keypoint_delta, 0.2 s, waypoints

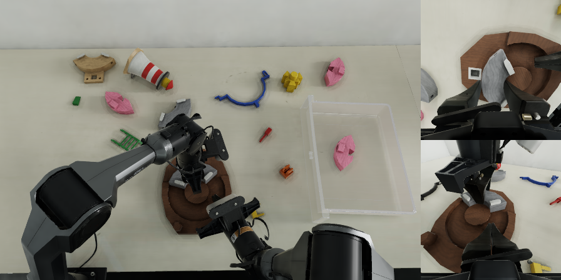R 16 796 196, -40 55 73, 89 3 46, 0. L -50 785 274, -2 100 -1, 24 0 -97, 45. Camera 834, 0 91 42, 100 0 0

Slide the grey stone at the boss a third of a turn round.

R504508495504511492504511493 L488499501515500518494500486
